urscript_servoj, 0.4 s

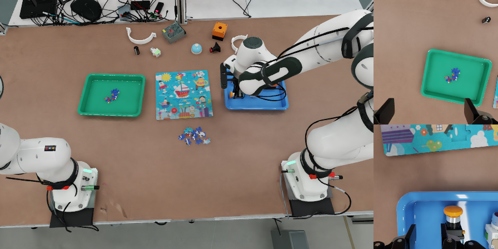R joints -2 8 38 -145 -8 151 -44, 369 -249 90, 0 1 -100, 100 -6 0, 35. L joints 3 -3 -9 -91 2 87 -12, 530 491 506, 0 4 -100, 10 -99 -4, 90. Camera -233 9 1076, 41 0 -91, -4 -100 -1
servoj([-0.0366, 0.1397, 0.6552, -2.5226, -0.1407, 2.6349, -0.7662]) # right
rq_move(154) # right
servoj([0.0476, -0.0591, -0.1490, -1.5797, 0.0428, 1.5217, -0.2010]) # left
rq_move(0) # left

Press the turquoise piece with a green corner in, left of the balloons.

servoj([0.1257, 0.1128, 0.7593, -2.5335, -0.1184, 2.6116, -0.5070]) # right
